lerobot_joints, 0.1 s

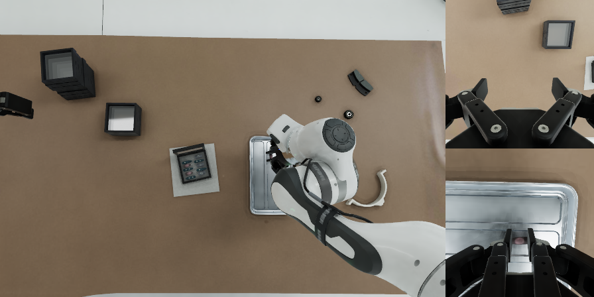R joints -1 18 22 -123 7 146 -75, 536 -164 17, 0 21 -98, 100 2 0, 21. L joints 1 0 -3 -97 -1 101 1, 581 421 315, 3 -1 -100, 0 -100 1, 88. Camera 427 7 886, 15 -3 -99, 0 -100 3
{"right_j1.pos": -1.5, "right_j2.pos": 18.3, "right_j3.pos": 22.4, "right_j4.pos": -123.2, "right_j5.pos": 6.7, "right_j6.pos": 145.9, "right_j7.pos": -75.5, "right_grip.pos": 24, "left_j1.pos": 0.9, "left_j2.pos": 0.1, "left_j3.pos": -3.4, "left_j4.pos": -96.9, "left_j5.pos": -0.7, "left_j6.pos": 100.6, "left_j7.pos": 0.9, "left_grip.pos": 100}

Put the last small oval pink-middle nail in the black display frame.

{"right_j1.pos": -1.3, "right_j2.pos": 14.8, "right_j3.pos": 23.2, "right_j4.pos": -122.8, "right_j5.pos": 8.3, "right_j6.pos": 142.6, "right_j7.pos": -71.5, "right_grip.pos": 0, "left_j1.pos": 0.9, "left_j2.pos": 0.1, "left_j3.pos": -3.4, "left_j4.pos": -96.9, "left_j5.pos": -0.7, "left_j6.pos": 100.6, "left_j7.pos": 0.9, "left_grip.pos": 100}
